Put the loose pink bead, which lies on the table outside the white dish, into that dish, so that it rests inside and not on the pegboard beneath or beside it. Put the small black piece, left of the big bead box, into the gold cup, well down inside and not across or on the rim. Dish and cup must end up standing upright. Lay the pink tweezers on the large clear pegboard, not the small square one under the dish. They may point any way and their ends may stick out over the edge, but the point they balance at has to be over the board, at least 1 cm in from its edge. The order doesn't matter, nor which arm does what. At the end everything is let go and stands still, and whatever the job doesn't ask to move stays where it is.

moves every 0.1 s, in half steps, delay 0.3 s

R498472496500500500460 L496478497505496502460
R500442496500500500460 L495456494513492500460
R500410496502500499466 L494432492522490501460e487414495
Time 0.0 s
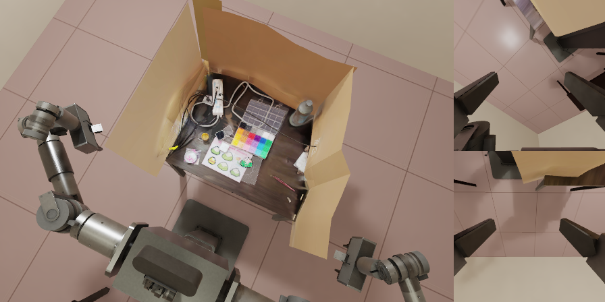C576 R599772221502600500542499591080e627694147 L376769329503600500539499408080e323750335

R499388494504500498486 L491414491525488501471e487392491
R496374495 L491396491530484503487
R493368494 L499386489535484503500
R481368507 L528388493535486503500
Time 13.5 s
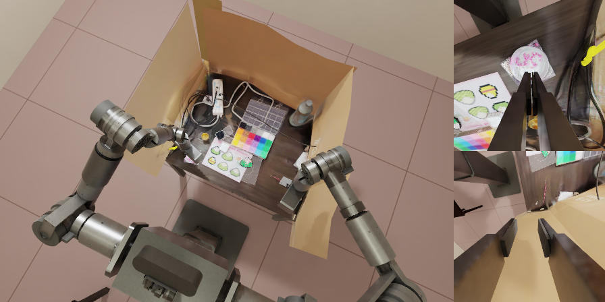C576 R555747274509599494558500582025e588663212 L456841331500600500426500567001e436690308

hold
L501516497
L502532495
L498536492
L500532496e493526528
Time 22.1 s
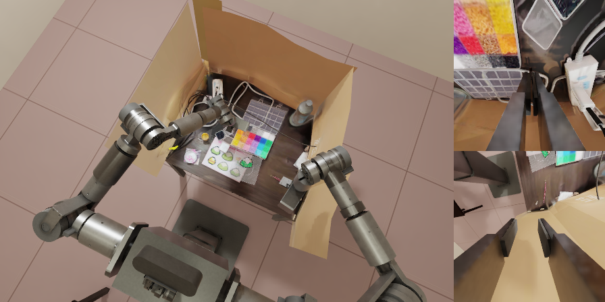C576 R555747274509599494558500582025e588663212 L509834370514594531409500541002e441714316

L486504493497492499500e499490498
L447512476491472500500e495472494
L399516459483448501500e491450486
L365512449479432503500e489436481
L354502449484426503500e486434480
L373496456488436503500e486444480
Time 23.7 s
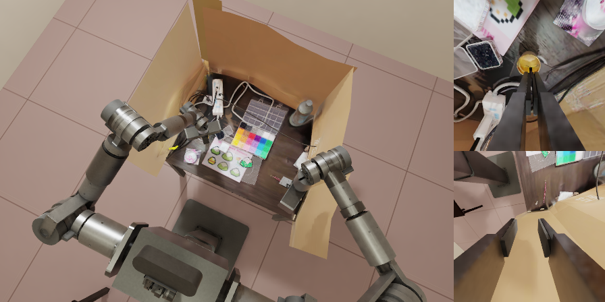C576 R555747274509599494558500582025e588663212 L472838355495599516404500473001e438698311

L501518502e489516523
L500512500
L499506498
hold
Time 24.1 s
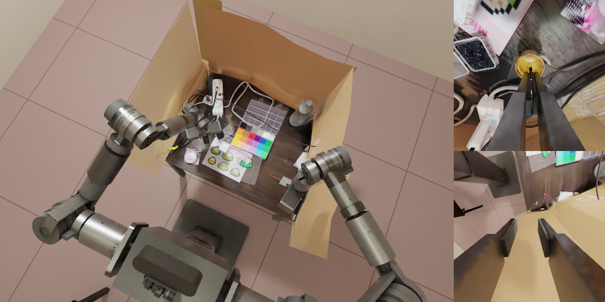C576 R555747274509599494558500582025e588663212 L472842356495598517404500472001e438702314

hold
hold
L500500500500500500508
L500500500500500500508
hold
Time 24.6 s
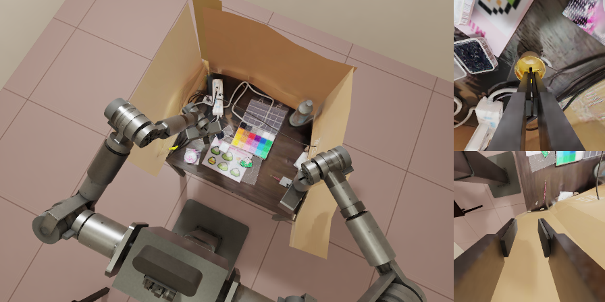C576 R555747274509599494558500582025e588663212 L472843356495599516404500472001e438703315

hold
hold
hold
L501480497
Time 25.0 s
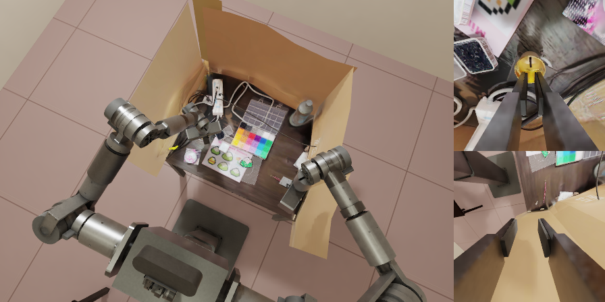C576 R555747274509599494558500582025e588663212 L472843356495599516404500472008e438702315

L501462493
L505428491500500500520
L507402488500500500520e465428483
L507436497e472454493
L507480501
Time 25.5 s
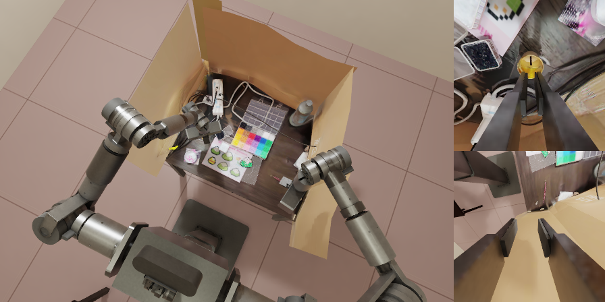C576 R555747274509599494558500582025e588663212 L472838355495599516404499472015e437699314

hold
hold
hold
R500512504498502501500e497502508
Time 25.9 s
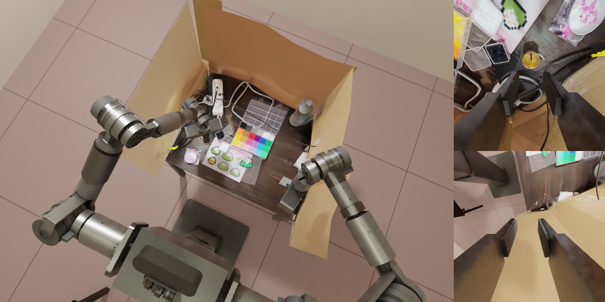C576 R555747274509599494558500582025e588663212 L473827353495599516404500472028e433691312

R497542517496502502500e492508526
R496580529493502503500e484518545
R495618536489504505500e476526567
R500650538491504504500e469536579
R506672537492504502500e460546589
R514682533492506497500e452558596
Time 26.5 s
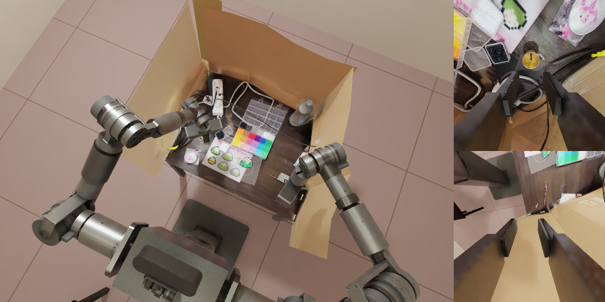C576 R554759279506599491559503580025e585665219 L473827353495599516404500472028e433691312

R522686527495504494500e446566596
R530682521498500492500e443570589
R534668520502498490500e440572579
R535646517505494487500e439570568
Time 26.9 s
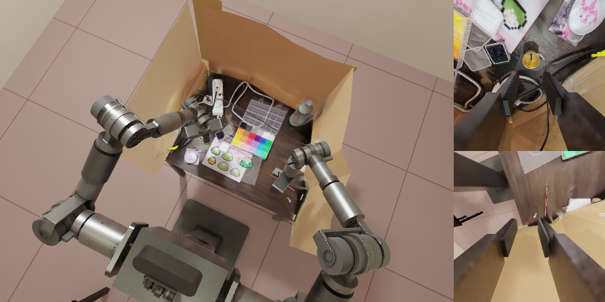C576 R555795289505599488563507578025e576675237 L473827353495599516404500472028e433691312

R532622516507492488500e442564556
R525596515506492490500e450556544
R519566511505492491500e461542530
R509538505502494495500e477526517
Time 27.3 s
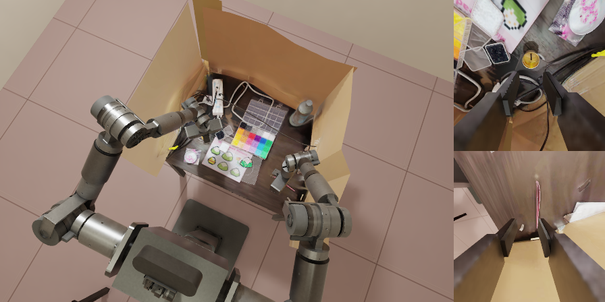C576 R563827295512599493561498579025e565689252 L473827353495599516404500472028e433691312

R502516499e490510507
R500504500
hold
hold
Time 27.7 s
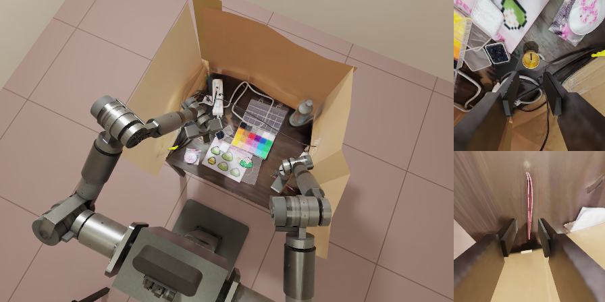C576 R566839297517598496558493581025e558697258 L473827353495599516404500472028e433691312

hold
R504518500
R511538499
R510542498
R509540496e536536510
R505530497e540528505
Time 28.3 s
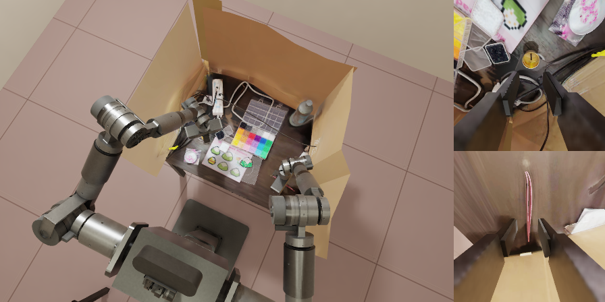C576 R566841297517599497557493582025e558698258 L473827353495599516404500472028e433691312

R499522498
R499514498
R501510497
R502504499e523508498
